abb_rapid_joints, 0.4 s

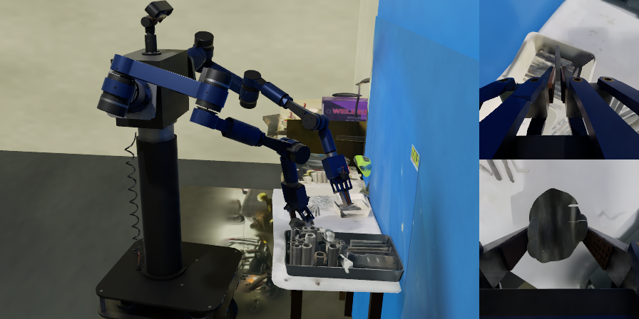R joints -16 71 -54 94 49 -2, 552 -137 15, 18 20 -96, 74 -68 0, 66. L joints 12 103 -6 -116 38 26, 703 47 42, 38 -41 -83, -73 -68 0, 7. Torso joints 48. Base. Camera 705 -1744 851, -22 91 -34, 97 23 0
T_ROB_R: MoveAbsJ [-15.6,70.6,-54.2,94.0,48.5,-1.8], vmax, fine, tool0;
T_ROB_R: g_MoveTo 66.1;
T_ROB_L: MoveAbsJ [11.8,103.3,-6.4,-116.2,37.7,25.9], vmax, fine, tool0;
T_ROB_L: g_MoveTo 7.2;
Set_torso [47.9];
Set_base [0.0,0.0,0.0];

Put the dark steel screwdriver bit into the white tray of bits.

T_ROB_R: MoveAbsJ [-15.8,70.9,-53.7,94.0,48.2,-2.1], vmax, fine, tool0;
T_ROB_R: g_MoveTo 61.1;
T_ROB_L: MoveAbsJ [11.9,103.3,-6.4,-116.2,37.5,25.9], vmax, fine, tool0;
T_ROB_L: g_MoveTo 2.3;
